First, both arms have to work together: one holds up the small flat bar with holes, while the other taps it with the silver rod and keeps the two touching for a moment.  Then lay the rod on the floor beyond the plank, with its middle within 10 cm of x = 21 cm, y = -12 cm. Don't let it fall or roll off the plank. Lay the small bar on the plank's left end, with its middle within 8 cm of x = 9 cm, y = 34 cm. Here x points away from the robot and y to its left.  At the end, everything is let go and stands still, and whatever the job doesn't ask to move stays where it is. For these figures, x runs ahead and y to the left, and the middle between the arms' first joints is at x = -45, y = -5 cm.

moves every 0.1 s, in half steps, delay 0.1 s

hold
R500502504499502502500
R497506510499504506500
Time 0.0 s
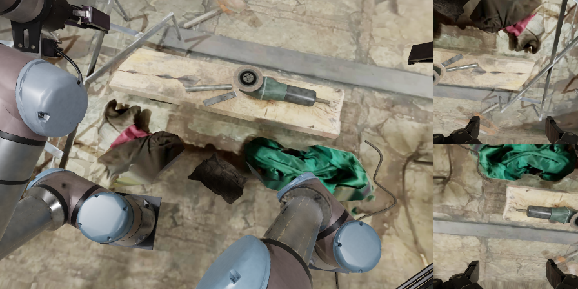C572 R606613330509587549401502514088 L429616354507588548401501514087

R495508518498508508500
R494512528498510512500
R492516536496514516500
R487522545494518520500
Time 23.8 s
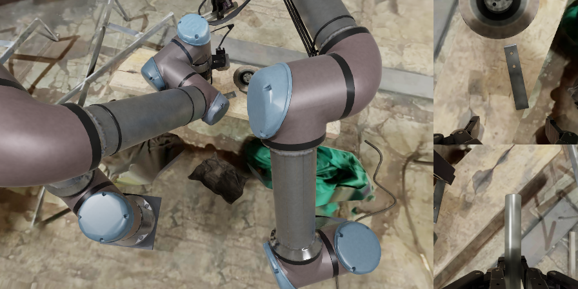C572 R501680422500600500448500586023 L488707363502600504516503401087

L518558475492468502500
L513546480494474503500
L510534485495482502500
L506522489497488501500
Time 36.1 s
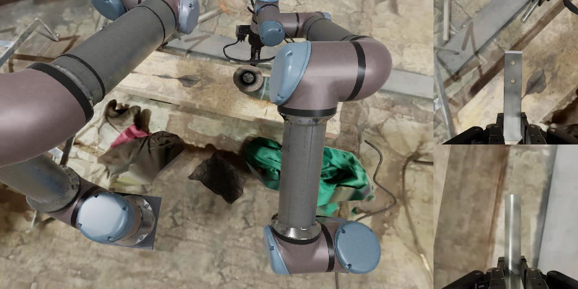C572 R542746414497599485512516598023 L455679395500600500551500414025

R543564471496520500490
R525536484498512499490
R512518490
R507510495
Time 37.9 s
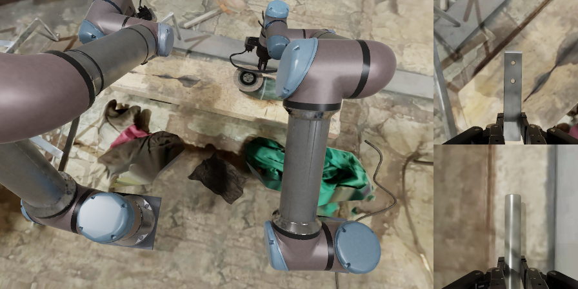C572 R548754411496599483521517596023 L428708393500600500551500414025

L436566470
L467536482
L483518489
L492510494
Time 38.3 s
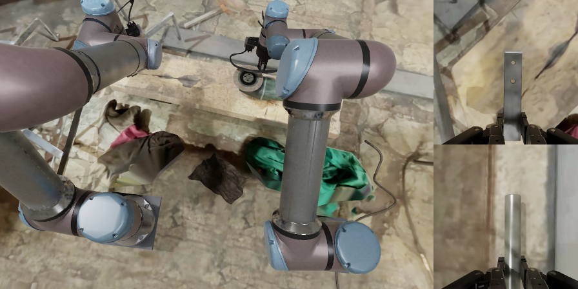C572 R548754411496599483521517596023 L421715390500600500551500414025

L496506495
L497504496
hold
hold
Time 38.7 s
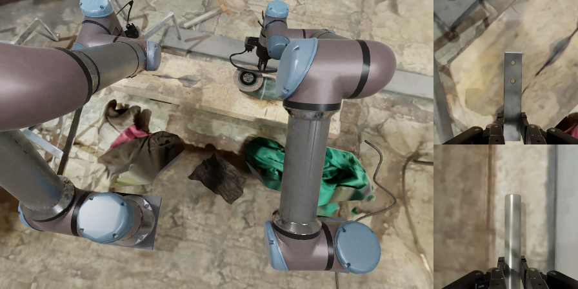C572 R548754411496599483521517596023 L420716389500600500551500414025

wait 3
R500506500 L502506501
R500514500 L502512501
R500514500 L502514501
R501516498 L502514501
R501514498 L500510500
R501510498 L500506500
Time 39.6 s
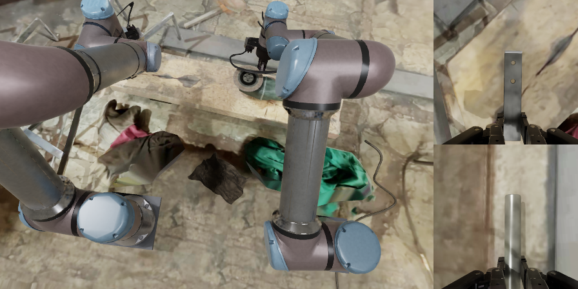C572 R548755411496599484521517596023 L420718389500600500551500414025

R501508498497500501519 L500504500500500500517
R501506498497500501520 L500502500500500500517
R501506498497500501519 L500502500500500500517
R500504500500500500519 L500502500500500500517
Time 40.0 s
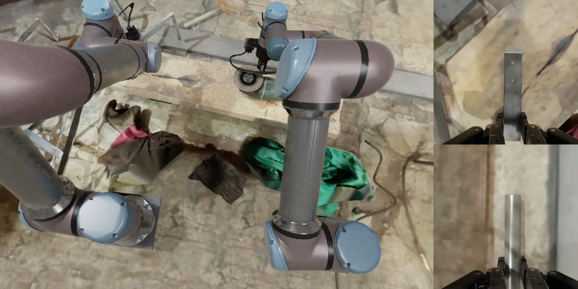C572 R548756411496598483521518596023 L420718389500600500551500414025

R500480504500500500518 L500480500500500500516
R501460507 L500458500
R502422513 L500420500
R503386520 L501384503
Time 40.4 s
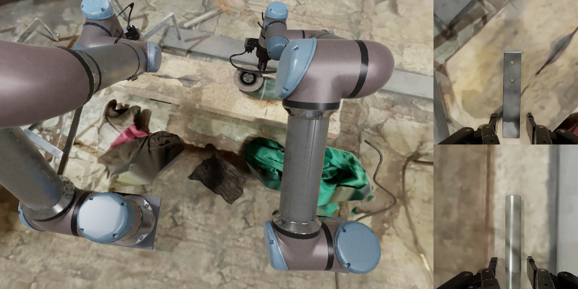C572 R548755411496598482521518596042 L420717389500600500551500414041

R505360525502500501540 L501362503500500500540
R506348526502500501540 L501346503500500500540
R505356525502500501540 L500356500500500500540
R504370522500500500540 L500370500500500500540
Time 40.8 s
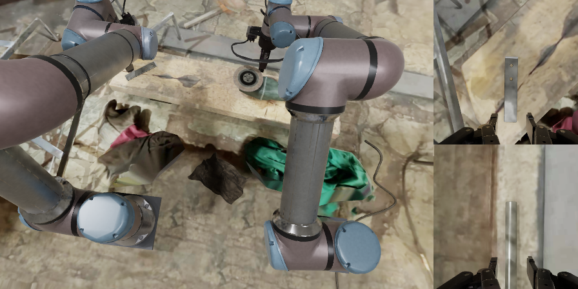C572 R548740413496598482521518596046 L420702389500600500551500414046

R503406515500500500537 L500406500500500500537
R502438510501500498522 L500438500501500498521
R502462505501500498507 L500464500501500498507
R500478504503500499506 L500480500501500498506
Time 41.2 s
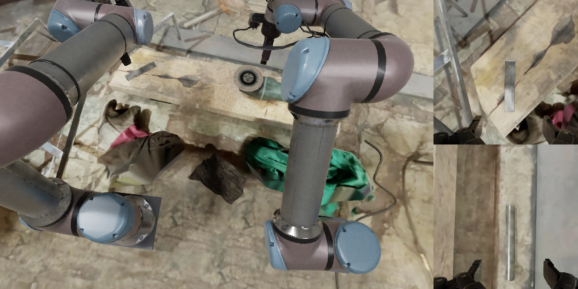C572 R549728415496598482521518596085 L420690389500600499551499414084

R501486503 L500488500
R501490503 L500492500
R499492502 L499494502
hold
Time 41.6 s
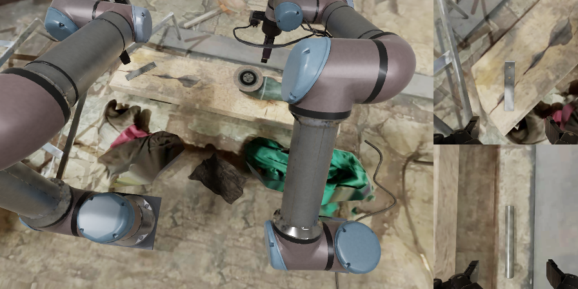C572 R549727416496598483521518596088 L420689389500600500551499414087

hold
hold
hold
hold
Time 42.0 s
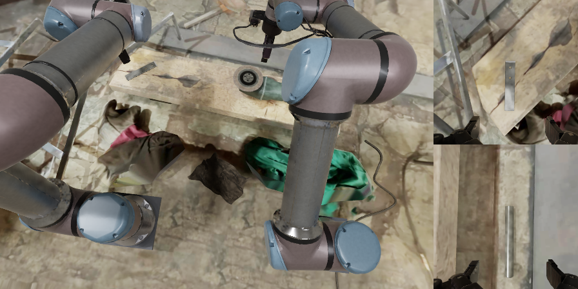C572 R549726416496599483521517596088 L420688389501600500551500414087

hold
hold
hold
hold
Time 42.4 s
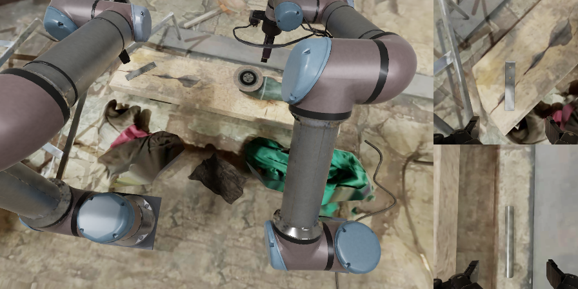C572 R549726416496599483521517596088 L420688389501600500551500414087

hold
hold
hold
hold
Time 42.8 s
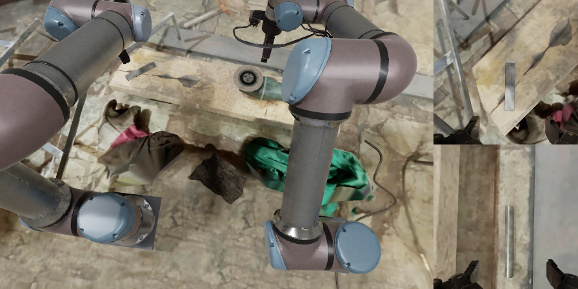C572 R549726416496599483521517596088 L420688390501600500551500414087

hold
hold
hold
hold
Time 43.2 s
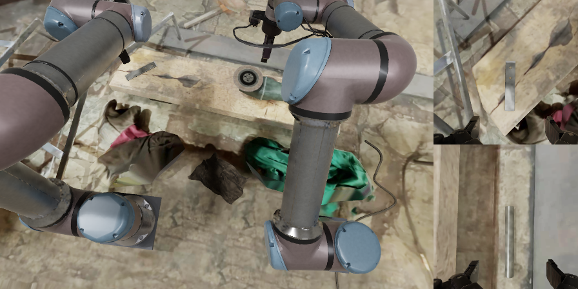C572 R549726416496599483521517596088 L420688390501600500551500414087

done
